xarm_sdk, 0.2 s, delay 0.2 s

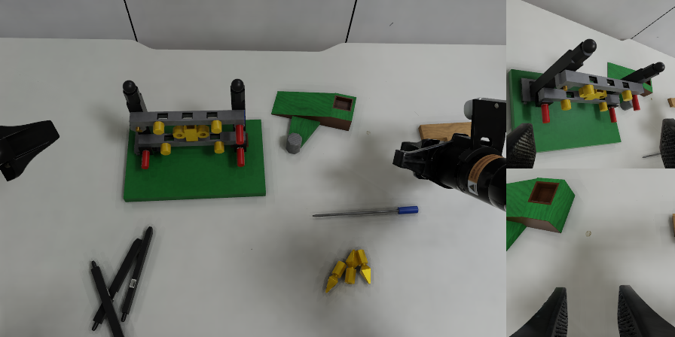R 361 -255 95, 66 29 -69, 9 -94 -32, 28. L 284 240 246, 72 -51 -46, -13 -76 64, 69. Camera 11 -14 700, 47 0 -89, 1 -100 0
right.set_servo_cartesian([361.0, -254.7, 95.0, -155.5, -40.5, -11.2])
right.set_gripper_position(235)
left.set_servo_cartesian([283.6, 239.6, 246.2, 126.1, -38.2, 30.4])
left.set_gripper_position(591)

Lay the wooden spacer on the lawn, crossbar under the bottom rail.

right.set_servo_cartesian([360.3, -350.1, 71.1, -179.6, -40.1, 4.3])
right.set_gripper_position(303)
left.set_servo_cartesian([275.6, 237.9, 250.5, 123.5, -37.7, 30.4])
left.set_gripper_position(598)
